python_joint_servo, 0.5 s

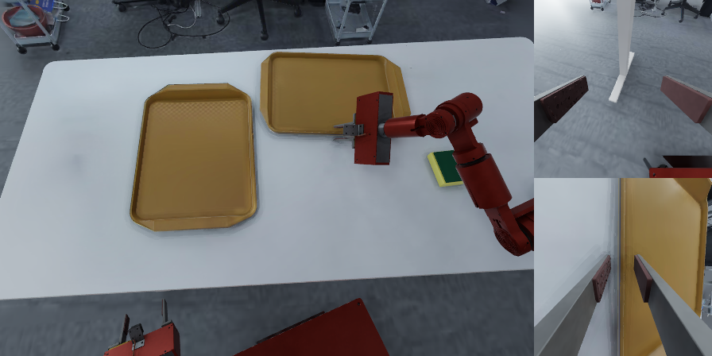R joints 155 -83 -108 -51 23 78 -63, 716 -253 38, 57 15 -81, 80 -32 50, 29. L joints -68 -90 103 -105 20 37 -22, 489 395 -164, 75 -1 -66, 1 -100 2, 94. Torso joints 583. Base. Camera 373 130 711, 38 -19 -90, -37 -93 4
right.servo_j([2.712, -1.457, -1.886, -0.895, 0.406, 1.362, -1.102])
right.gripper.move(0.029)
left.servo_j([-1.194, -1.572, 1.803, -1.837, 0.358, 0.646, -0.388])
left.gripper.move(0.094)
torso.move(0.583)
base.move(0.000, 0.000, 0.000)

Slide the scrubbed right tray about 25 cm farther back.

right.servo_j([2.717, -1.455, -1.798, -1.111, 0.361, 1.605, -1.088])
right.gripper.move(0.075)
